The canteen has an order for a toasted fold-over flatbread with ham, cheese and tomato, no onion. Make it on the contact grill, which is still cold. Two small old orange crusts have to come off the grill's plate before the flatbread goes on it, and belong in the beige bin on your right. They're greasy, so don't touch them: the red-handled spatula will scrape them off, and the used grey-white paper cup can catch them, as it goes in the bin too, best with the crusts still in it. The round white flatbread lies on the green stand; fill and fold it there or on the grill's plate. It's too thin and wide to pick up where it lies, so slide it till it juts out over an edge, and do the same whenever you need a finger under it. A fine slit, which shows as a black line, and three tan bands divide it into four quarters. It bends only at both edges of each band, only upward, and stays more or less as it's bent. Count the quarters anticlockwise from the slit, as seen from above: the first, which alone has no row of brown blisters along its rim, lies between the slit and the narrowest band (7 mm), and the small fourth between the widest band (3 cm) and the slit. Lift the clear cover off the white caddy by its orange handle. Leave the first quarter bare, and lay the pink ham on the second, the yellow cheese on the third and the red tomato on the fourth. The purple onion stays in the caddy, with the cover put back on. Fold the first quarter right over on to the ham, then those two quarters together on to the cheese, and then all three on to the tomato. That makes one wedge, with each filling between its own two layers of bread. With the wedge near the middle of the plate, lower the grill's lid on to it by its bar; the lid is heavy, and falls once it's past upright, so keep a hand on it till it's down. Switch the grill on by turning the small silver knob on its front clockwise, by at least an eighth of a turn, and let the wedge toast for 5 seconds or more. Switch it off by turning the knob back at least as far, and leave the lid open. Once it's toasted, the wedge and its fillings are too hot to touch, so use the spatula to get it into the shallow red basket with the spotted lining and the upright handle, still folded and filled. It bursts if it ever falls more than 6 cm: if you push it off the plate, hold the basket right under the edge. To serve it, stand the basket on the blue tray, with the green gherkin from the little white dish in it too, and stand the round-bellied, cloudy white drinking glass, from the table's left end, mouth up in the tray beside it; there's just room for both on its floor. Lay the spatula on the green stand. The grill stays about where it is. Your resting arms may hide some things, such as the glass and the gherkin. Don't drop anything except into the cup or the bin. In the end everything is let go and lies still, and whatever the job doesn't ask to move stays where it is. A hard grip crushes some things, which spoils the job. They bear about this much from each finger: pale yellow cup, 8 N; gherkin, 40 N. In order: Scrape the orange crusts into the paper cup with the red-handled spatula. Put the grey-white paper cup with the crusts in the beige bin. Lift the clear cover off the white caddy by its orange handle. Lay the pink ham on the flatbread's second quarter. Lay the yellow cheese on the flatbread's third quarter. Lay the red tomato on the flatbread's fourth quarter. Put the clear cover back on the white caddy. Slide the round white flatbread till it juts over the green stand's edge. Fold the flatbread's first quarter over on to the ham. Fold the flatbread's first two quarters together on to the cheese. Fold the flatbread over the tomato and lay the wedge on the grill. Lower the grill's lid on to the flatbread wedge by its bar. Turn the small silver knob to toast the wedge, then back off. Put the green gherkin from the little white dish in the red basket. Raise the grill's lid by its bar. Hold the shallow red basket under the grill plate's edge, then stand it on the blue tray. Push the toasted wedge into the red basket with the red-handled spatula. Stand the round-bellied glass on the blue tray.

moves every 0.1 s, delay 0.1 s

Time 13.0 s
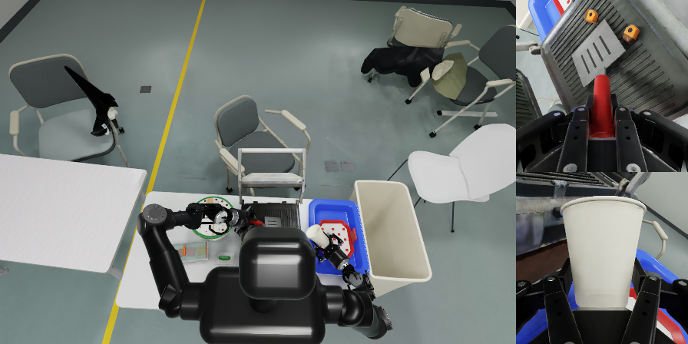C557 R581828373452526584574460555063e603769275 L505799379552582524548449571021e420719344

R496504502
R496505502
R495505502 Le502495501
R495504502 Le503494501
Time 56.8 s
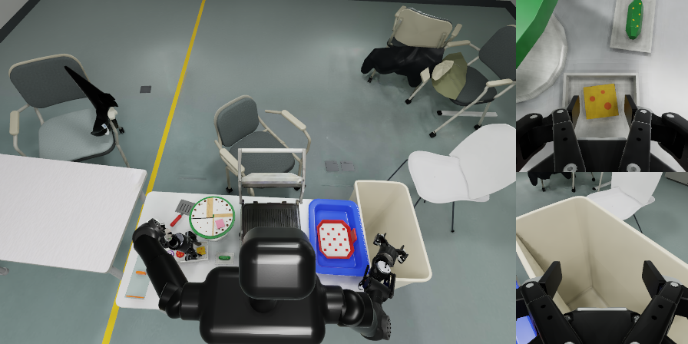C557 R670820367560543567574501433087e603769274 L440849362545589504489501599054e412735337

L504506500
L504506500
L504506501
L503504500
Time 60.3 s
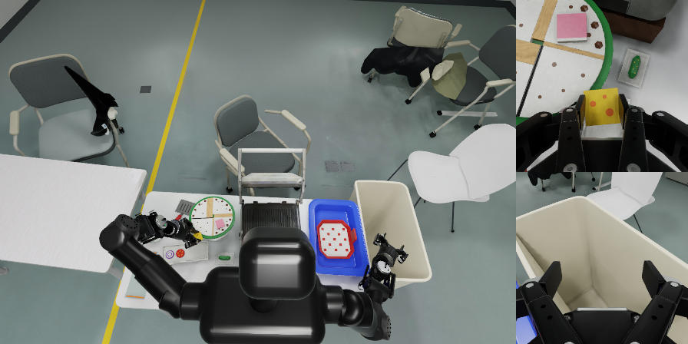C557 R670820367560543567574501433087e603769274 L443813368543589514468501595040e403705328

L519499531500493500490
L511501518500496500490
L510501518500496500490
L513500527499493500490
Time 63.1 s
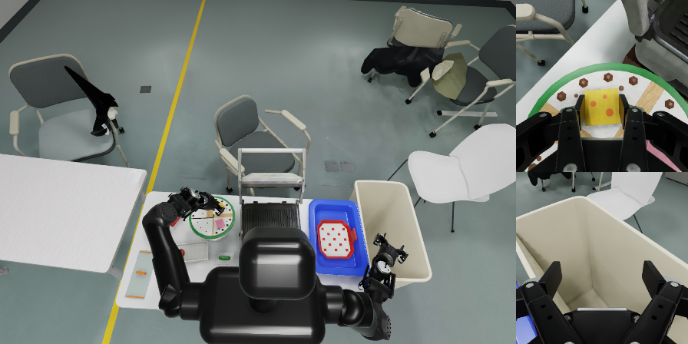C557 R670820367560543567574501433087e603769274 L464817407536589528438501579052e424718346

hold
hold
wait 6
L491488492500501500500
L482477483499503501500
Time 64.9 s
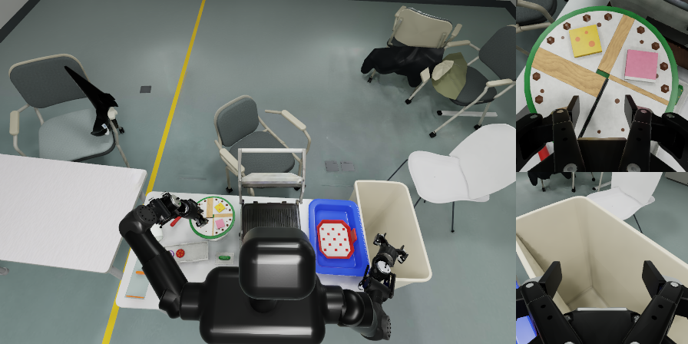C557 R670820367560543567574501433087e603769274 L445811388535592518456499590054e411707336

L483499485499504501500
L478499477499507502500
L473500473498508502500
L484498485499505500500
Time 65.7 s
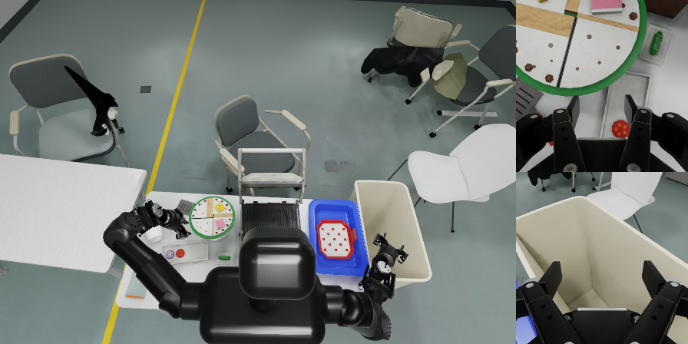C557 R670820367560543567574501433087e603769274 L427811373532594509474499597054e403704328

L484501484499504501500
L478504477499507502500
L473506473498507502500e497497494
L485503484498504501500e502496500
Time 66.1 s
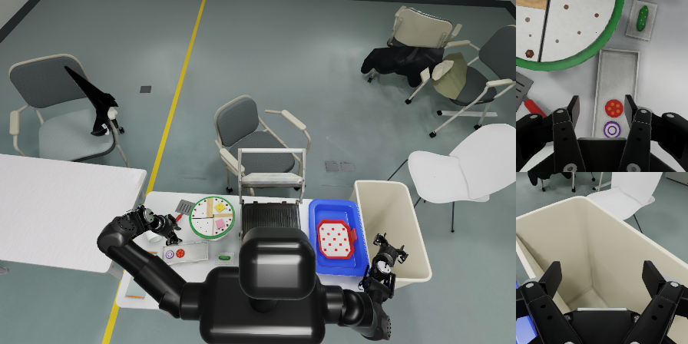C557 R670820367560543567574501433087e603769274 L419813364531595505482501598054e401704325

L490513494501503502500
L490526493502503502500
L487533487500502503500
L491535490499502501500
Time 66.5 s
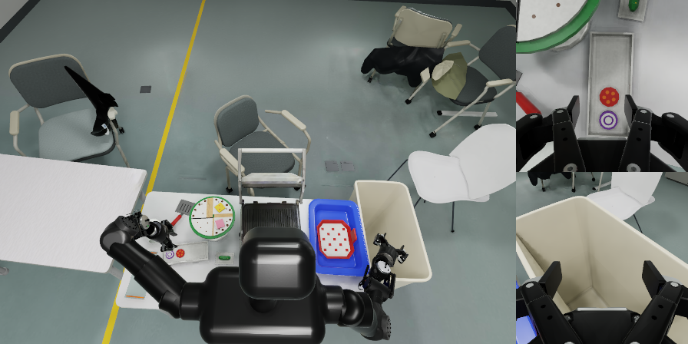C557 R670820367560543567574501433087e603769274 L414821362528596506486498599054e402708327

L495535493498502500500
L495532492497501501500e510526516
L497526493e509522513
L499521496
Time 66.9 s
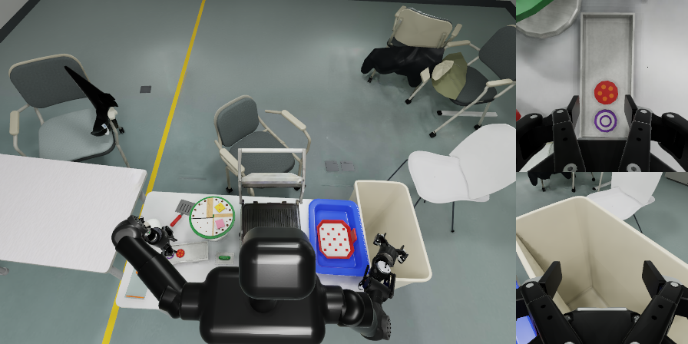C557 R670820367560543567574501433087e603769274 L413833360528596504487499599054e404717332

L499517497499501499500
L499514497
L498512495
L500509496
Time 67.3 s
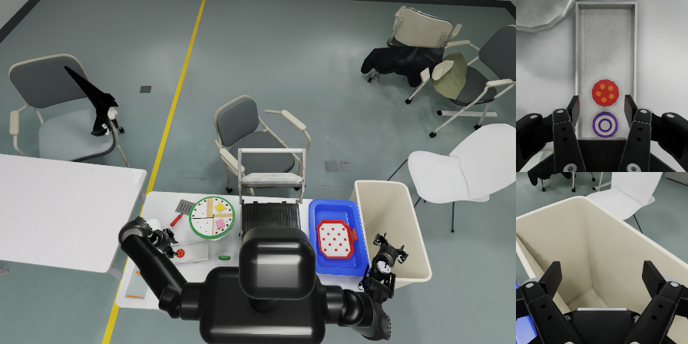C557 R670820367560543567574501433087e603769274 L413839360529596504488500599054e405722334

L500507498
L499506499
L499506499
L499506499
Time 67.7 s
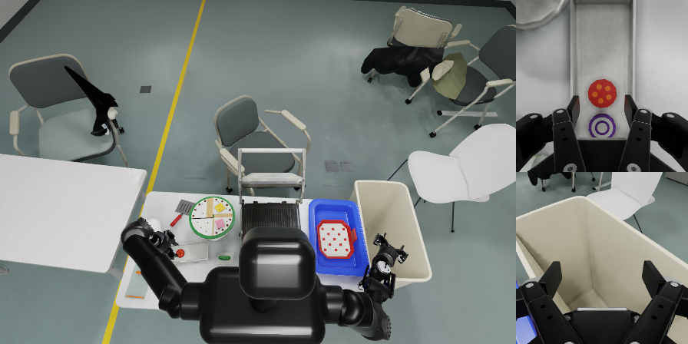C557 R670820367560543567574501433087e603769274 L413841359529596503488500599054e406725334

L500505499499501500500
L499503499
L500501498
L499501498
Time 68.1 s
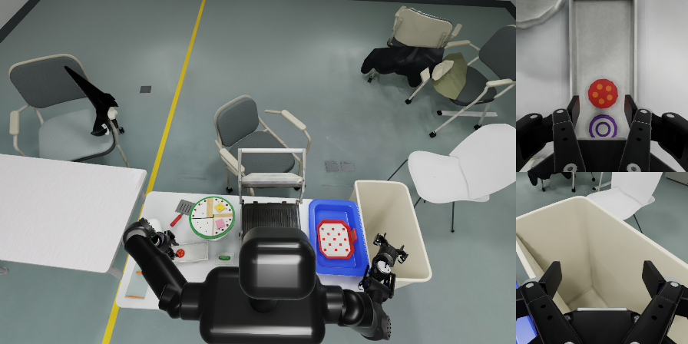C557 R670820367560543567574501433087e603769274 L413842359529596503489500599054e406726335

hold
hold
hold
hold
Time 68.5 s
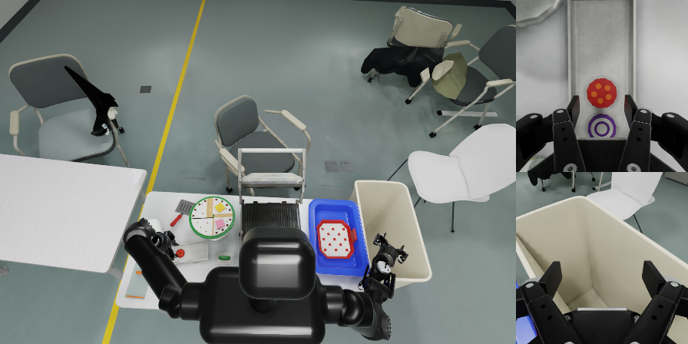C557 R670820367560543567574501433087e603769274 L412843359529596502489501599054e407728335

hold
L502507500
L504514500
L505515499
L502509500
L502507501
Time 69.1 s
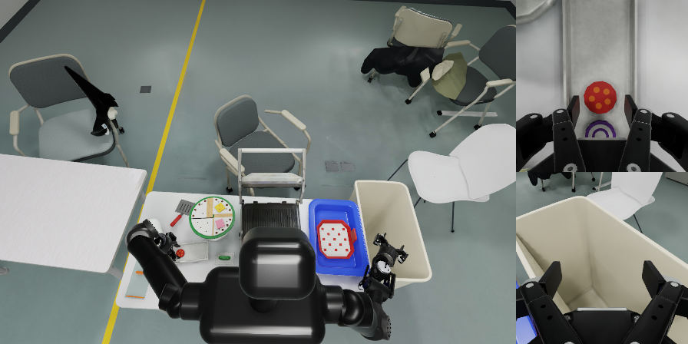C557 R670820367560543567574501433087e603769274 L414847359529596501489502599054e408731335

L502508501
L502508501
L501506502
L501506502
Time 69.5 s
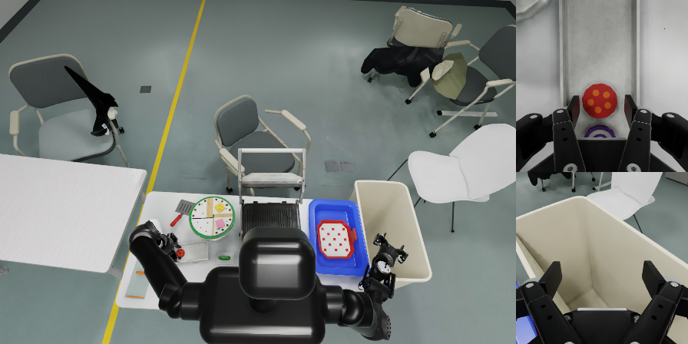C557 R670820367560543567574501433087e603769274 L414850359529596502489501599054e409734335

L502506501
L502506500
L501504500
L500502500500499500460
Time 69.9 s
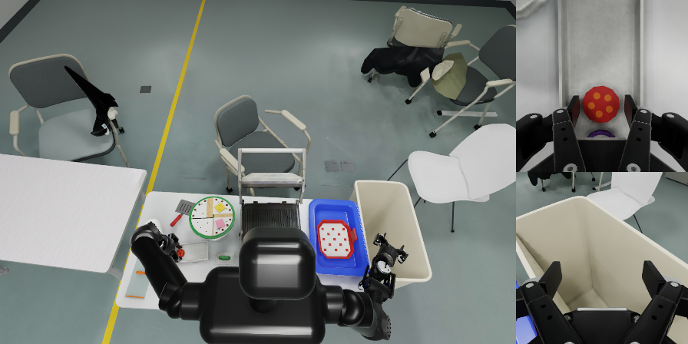C557 R670820367560543567574501433087e603769274 L415852359529596502489501599054e410736335

L500501501501499500460
L500500501501500500460
L499500501500500500460
L499500501500500500460
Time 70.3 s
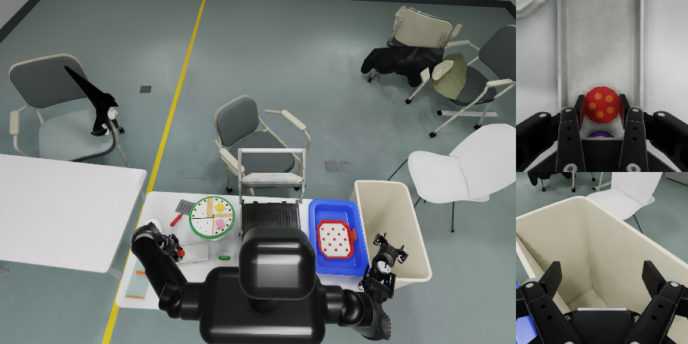C557 R670820367560543567574501433087e603769274 L415852359529596502489501599042e410736335

hold
hold
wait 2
L500482500
L500465500
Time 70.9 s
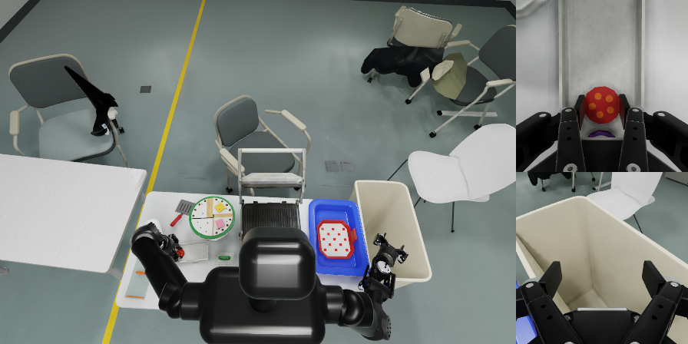C557 R670820367560543567574501433087e603769274 L416850358529596500490503599042e408732335

L496450506
L496443507
L496441508
L498441509502498500490
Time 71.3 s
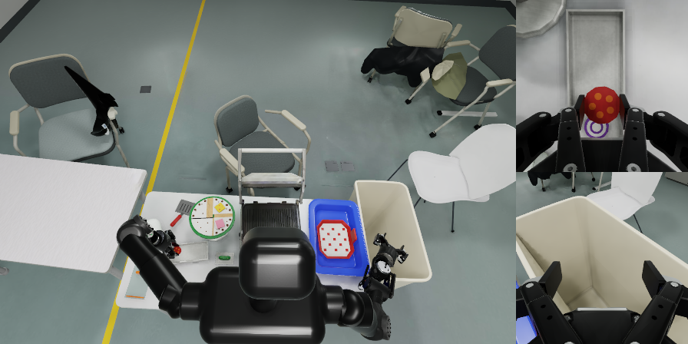C557 R670820367560543567574501433087e603769274 L414830358529596500489503599042e405715332

L506451517502492500490
L515461525502487499490
L521480528502484499490
L524496528501483500490
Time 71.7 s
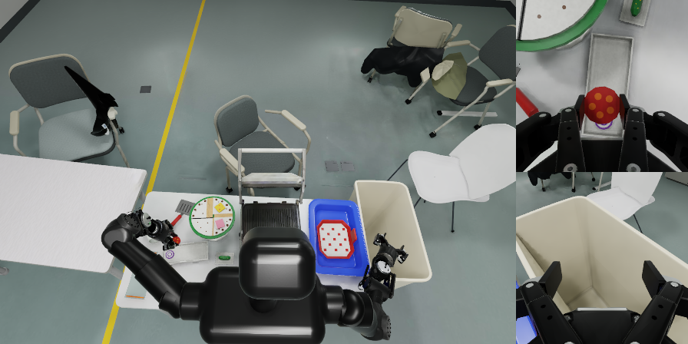C557 R670820367560543567574501433087e603769274 L419815366528596507472501596042e403703328

L515502515500491500490
L512501516500492500490
L514499526500486500490e513500514
L512498523500490500490e513500513
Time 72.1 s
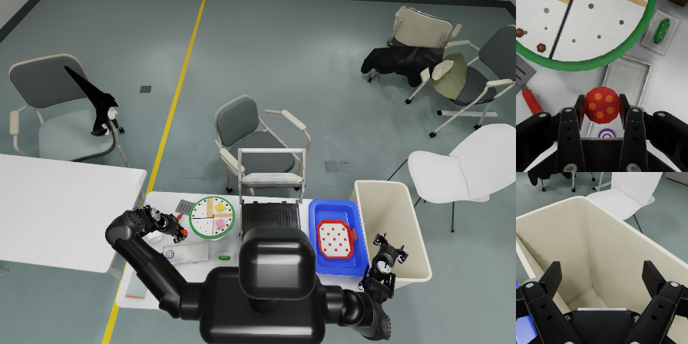C557 R670820367560543567574501433087e603769274 L426815375527595512454502589042e407703331

L511498523500490501490
L514496530500486501490
L513497525501490500490
L512498524501490500490
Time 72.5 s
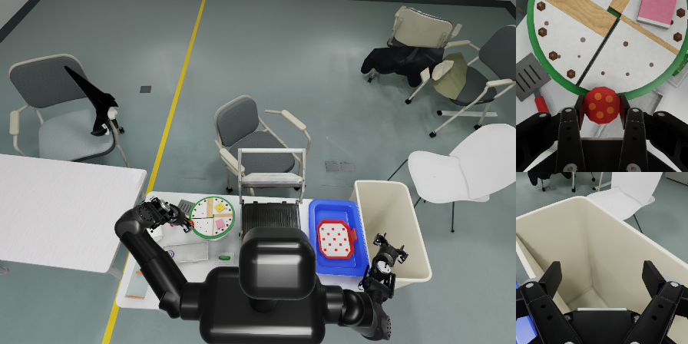C557 R670820367560543567574501433087e603769274 L432813385525595517441501581042e412704336

L513498528500486501490
L513498524500489501490
L511498521500491501490
L510496522500490500490
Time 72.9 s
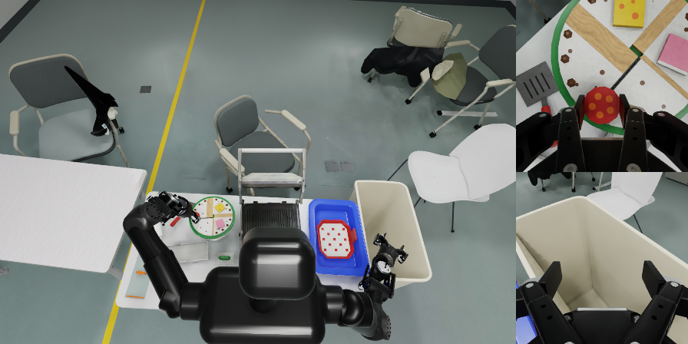C557 R670820367560543567574501433087e603769274 L437813394521596520428501569042e416705340

L510495522500491500490
L505498514500494501490
L504504510500496501490
L503508508500497500490
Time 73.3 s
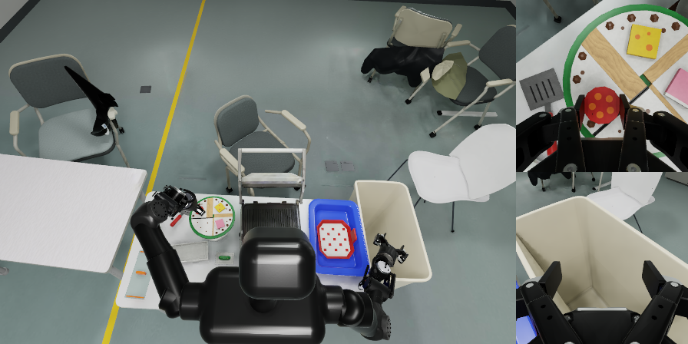C557 R670820367560543567574501433087e603769274 L441812401519596522421501562042e420707342

L503508507500497500490
L501507503
L500507501
L500506501
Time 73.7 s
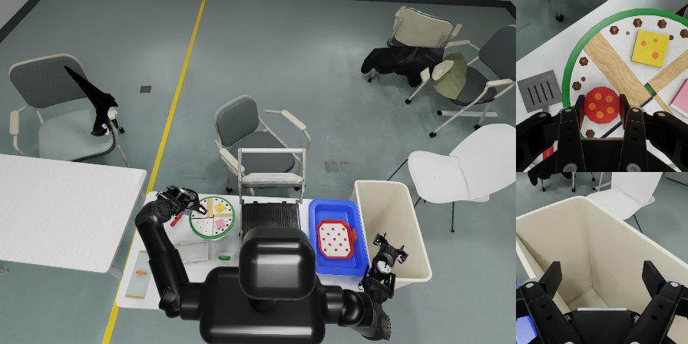C557 R670820367560543567574501433087e603769274 L441815402518596522420501560042e422710344

L500505502
L500505502
L500506501
L500504500
